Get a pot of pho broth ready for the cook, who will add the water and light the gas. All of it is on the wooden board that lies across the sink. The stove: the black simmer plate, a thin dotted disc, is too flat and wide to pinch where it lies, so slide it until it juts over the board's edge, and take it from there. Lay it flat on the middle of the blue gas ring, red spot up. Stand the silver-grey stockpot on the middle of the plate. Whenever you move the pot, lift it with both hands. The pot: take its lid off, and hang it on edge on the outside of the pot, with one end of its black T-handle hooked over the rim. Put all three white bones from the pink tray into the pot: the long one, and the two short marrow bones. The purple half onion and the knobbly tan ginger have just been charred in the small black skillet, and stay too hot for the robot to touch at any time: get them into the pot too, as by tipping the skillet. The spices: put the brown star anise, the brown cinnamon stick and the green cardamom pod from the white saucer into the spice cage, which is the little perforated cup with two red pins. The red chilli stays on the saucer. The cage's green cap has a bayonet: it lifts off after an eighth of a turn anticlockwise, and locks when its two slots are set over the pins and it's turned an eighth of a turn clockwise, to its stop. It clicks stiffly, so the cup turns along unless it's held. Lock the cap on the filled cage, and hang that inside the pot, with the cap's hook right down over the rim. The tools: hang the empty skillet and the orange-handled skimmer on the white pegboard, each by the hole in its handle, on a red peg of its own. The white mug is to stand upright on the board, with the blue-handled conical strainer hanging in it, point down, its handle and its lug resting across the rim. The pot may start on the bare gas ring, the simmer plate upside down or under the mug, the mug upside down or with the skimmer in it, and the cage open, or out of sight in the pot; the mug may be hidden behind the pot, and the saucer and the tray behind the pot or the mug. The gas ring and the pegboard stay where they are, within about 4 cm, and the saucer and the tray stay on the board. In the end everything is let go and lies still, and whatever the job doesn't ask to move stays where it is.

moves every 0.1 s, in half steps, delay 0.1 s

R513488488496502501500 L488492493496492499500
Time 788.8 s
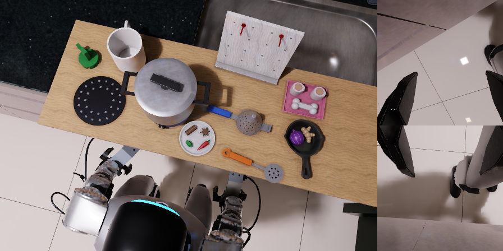C576 R533800267505590542599501487078e522714233 L434793296506590543573525436078e436708258

R526476476492506502500 L477482486493486496500
R553446468488510503500 L460458484487470491500
R570424467488516503500 L448442492486462487500
R584410446483520505500 L425426478480448487500
R587404435479522508500 L413420465475440484500
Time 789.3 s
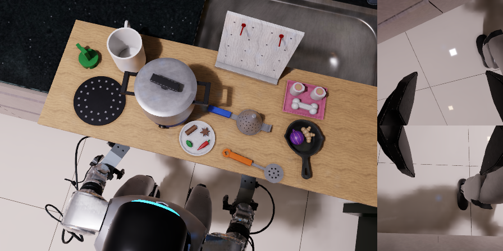C576 R544791255506595530598500481078e524712218 L423787287503595531586513451078e428707245

R589392435483522507500 L410402463479440483500
R586386436489522505500 L408386470487444483500
R573372452502520501500 L421366487504458486500
R571360465513518496500 L430354502518470489500
R560348483525514493500 L444344516529484494500
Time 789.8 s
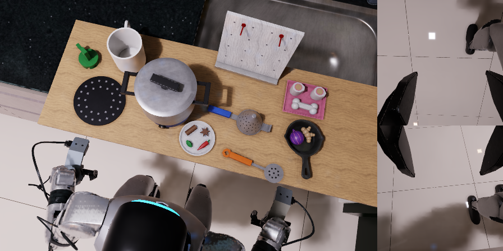C576 R561769242508597521595499469078e533705206 L407767279504597522598500483078e418700235

R557342494533512491500 L447338524536490496500
R554336501538510487500 L450336527541492497500
R553336497538510487500 L447336526541492498500
R551332498539506484500 L449334525541494498500
R549330498541504484500 L453332524541498498500
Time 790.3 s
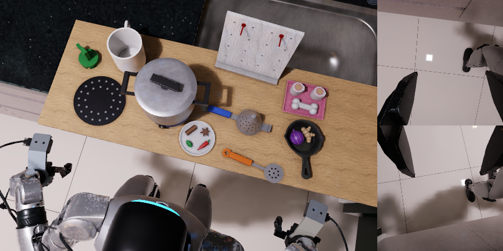C576 R572737239516590541593501463078e536694195 L397735282507589545600497491078e412690225

R543328506543500483500 L464330527545504497500
R539326512545496483500 L473328529548508499500
R530326518547490482500 L482328530549512498500
R527326521549486482500 L487326533551514498500
R517330539551484481500 L500334544551514496500
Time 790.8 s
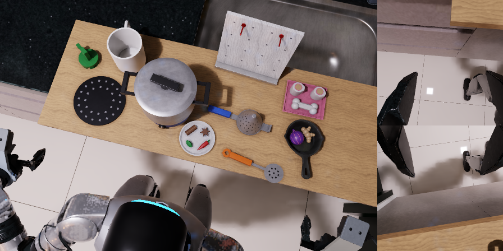C576 R580702242522571567594502467078e541685193 L392701288514570570599496484078e407682224

R511338553551482483500 L516342554548516494500
R497358584547482489500 L540362574544518494500
R488380603541482492500e556470563 L556384586539516491500
R480408618534482496500e551476575 L567410595531514491500
R477432621527482500500 L569428595524512491500
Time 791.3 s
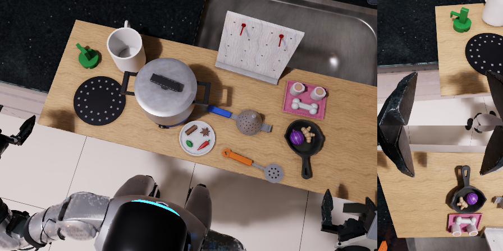C576 R580669263516538591599499483078e552678204 L402669308531539587594499467078e401677240

R477452609520486503500 L561450580516510491500
R480464595513488501500 L551458569513510494500
R486480567507490502500 L535474550508506498500e502484537
R489486549504492501500e506482513 L525480536506504498500e500484521
R495490524e501486498 L516484518506504498500
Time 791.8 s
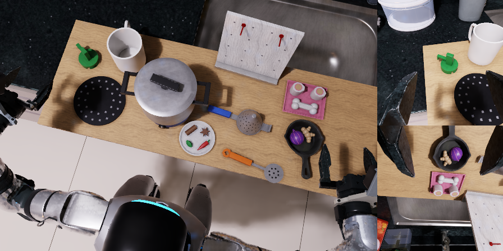C576 R577661282507528596600501492078e558675216 L413662323538530588592498461078e401676255

R493486512506496498500 L507484508
R497484503506498500500 L498486501
R498484499 L498486499
R498488499 L498486499
R498486499 L498486499
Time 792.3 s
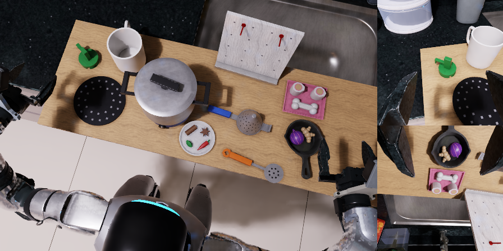C576 R577661284506527596600502493078e558674216 L413662324539529587591497460078e401675256

R497486497 L498486499
R497486497 L498486499
R497486497 L498486499
R498486499 L498488499
R498486499 L499490498
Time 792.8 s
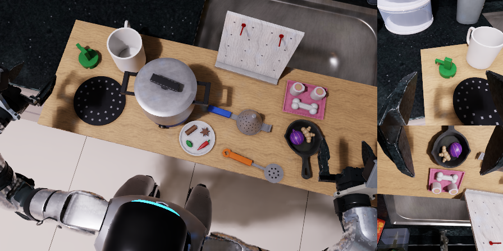C576 R577661284506527596600502493078e558674216 L413662324539528588591498460078e401675256

R497486497 L499490498
R497486497 L500492500
R497486497 L500494500
R497486497 L500494500
R498486499 L500494500
R497486497 L500494500
R497486497 L500494500
R497486497 L500496500
R498486499
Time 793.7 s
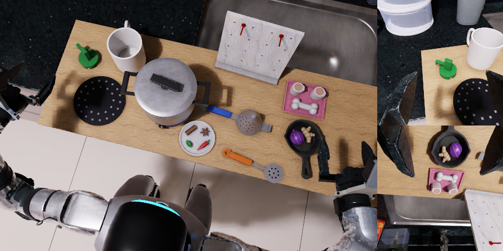C576 R577661284506527596600501493078e558676216 L413660324539527588592499460078e401675256

R499486498
R497486497
R497486497
R498486499
R498486499
R468514518504478501500
R438540537505456503500
R415568543510444505487
R410578541515446508487
R403584532514446506481
R398576529513444496488
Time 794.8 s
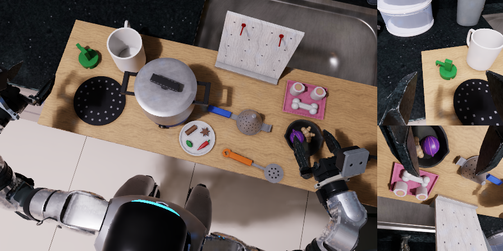C576 R562676292474523594597509525063e556683216 L413660324539527588592499460078e401675256

R404564513503442480482
R411550501494440466487
R428530481483442455488
R441516469475446451495
R458508456469450451500
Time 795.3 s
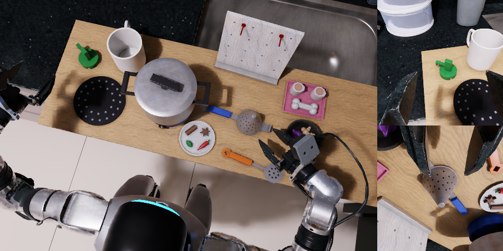C576 R541690292440540569574495567038e556682219 L413660324539527588592499460078e401675256

R464504448467452451500
R474510447465458458500
R477518448465460466500
R482524459471468477500
R487526468477474486500
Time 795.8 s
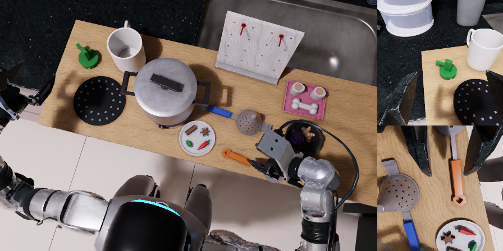C576 R534693281439572533545497589038e559669223 L413660324539527588592499460078e401675256

R496516485490486493500e499484504
R501502496499496496500e499486498
R503492503
R498486507
R500484508507500502500
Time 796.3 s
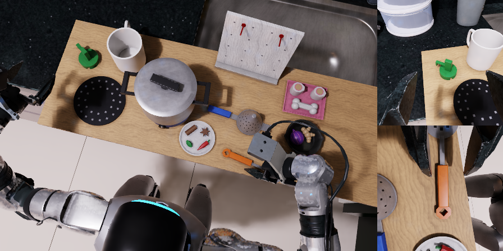C576 R533698278440577523539503592038e559666224 L413660324539527588592499460078e401675256

R498484507507500502500
R498484507506500500500
R500484508506500500500
R500484508506502500500
R502486508504502501500
R502486508506502500500
R502486508506502500500
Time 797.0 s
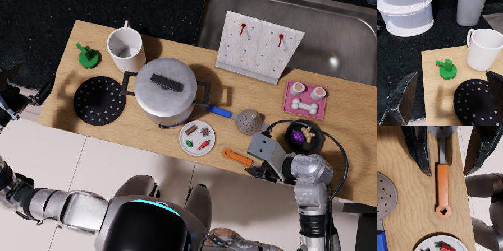C576 R533697278440577523539503592038e559666224 L413660324539527588592499460078e401675256

R502486506506502500500
R502482508508500500500
R502482508509500502500
R500482508509500502500
R500482508506502500500
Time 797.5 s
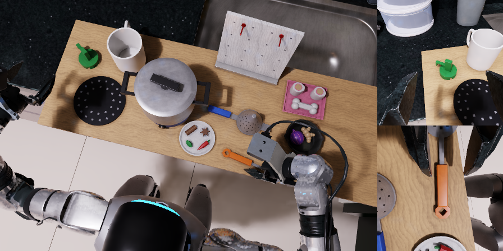C576 R533698278440577522538503592038e559666224 L413660324539527588592499460078e401675256

R501482510506502500500
R500482508506502500500
R502486506506502500500
R502486508507502502500
R502482508507500502500
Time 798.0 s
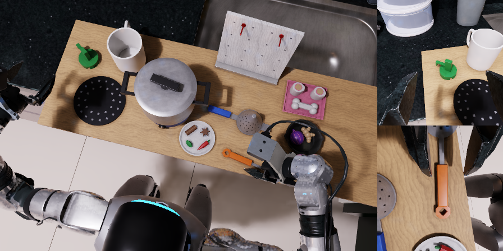C576 R533698278440577522539504592038e559666224 L413660324539527588592499460078e401675256

R500480508509500502500
R501482510508500500500
R500484508506502500500
R500482508506502500500
R502486506
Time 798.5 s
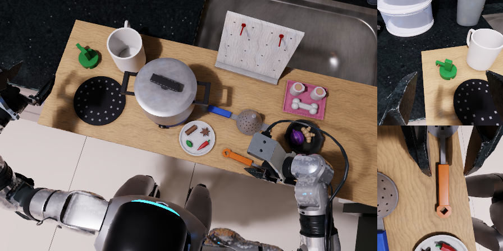C576 R533697278440577523539503592038e559666224 L413660324539527588592499460078e401675256

R500486506507502502500
R500486508507500502500
R500484508507500502500
R501482510508500500500
R502486508
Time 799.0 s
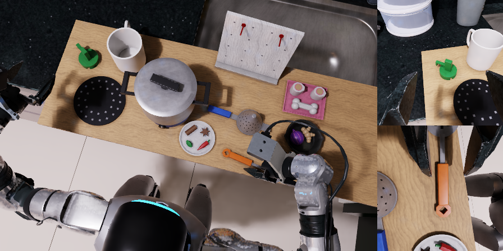C576 R533698278440577523538503592038e559667224 L413660324539527588592499460078e401675256

R502484508506502500500
R502484508506502500500
R492494515508502500500
R479502523510500499500
R474510526508500500500
R478516523506500498500
R480518518
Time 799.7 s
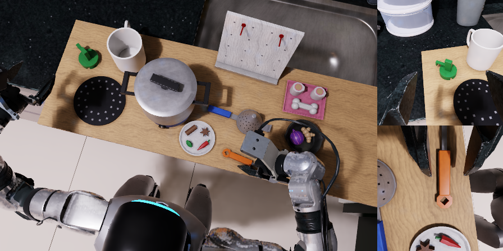C576 R528701281439576523537502593038e560669226 L413660324539527588592499460078e401675256

R482518516506502498500
R489506513506502498500
R499496513506502498500
R505490509506504498462e501490498
R505488509506504500462e501490498
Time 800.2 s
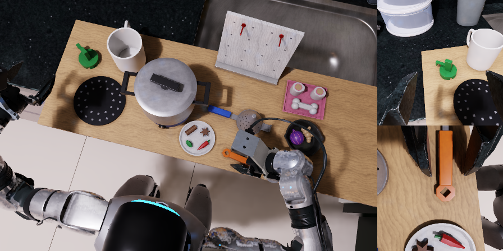C576 R526705282440577523538501593024e560672228 L413660324539527588592499460078e401675256

R502486508507502502476
R498486507505500503486
R498486507505500503486
R500486506505500503486
R500486508
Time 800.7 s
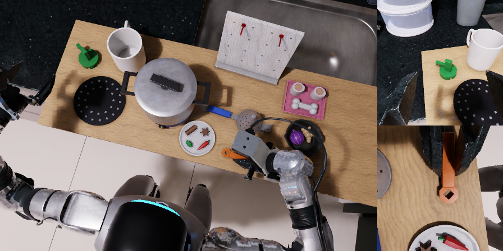C576 R526705282441577524538500592015e560671228 L413660324539527588592499460078e401675256

R500486508
R500486506
R500486508
R500486508
R500486508
R500486508
R500486508
R500486508
R500486508
R500486508
R500488506
R499490504
